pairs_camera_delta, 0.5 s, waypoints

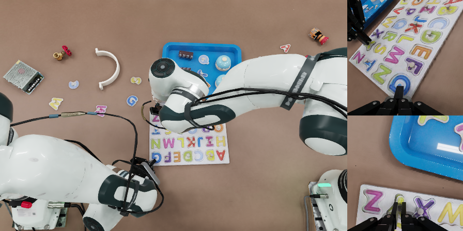R -22 -3 1091, 3 36 93, 97 -22 5, 9. L -79 175 1028, 38 -33 86, 57 82 6, 0. Camera 1043, -3 -35 -93

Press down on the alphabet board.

R: position x=-6 y=+0 z=+7 rotation rx=+0.0 ry=+0.1 rz=+0.2 grip=-9 | L: position x=-5 y=+7 z=+12 rotation rx=-0.3 ry=-1.0 rz=+0.4 grip=-1
